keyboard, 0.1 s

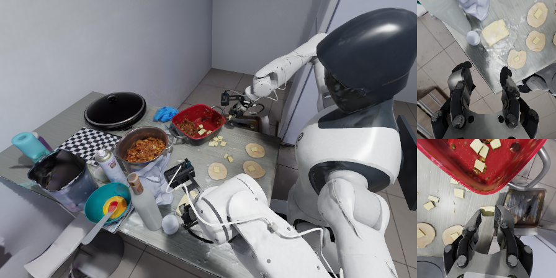R 127 654 808, -47 87 14, 9 -11 99, 25. L -35 517 236, -29 87 40, 81 1 58, 51. Camera 1045, 0 71 70, 100 0 0

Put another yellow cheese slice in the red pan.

R> a14 r1 w4 i1 q1 x25 L> x1
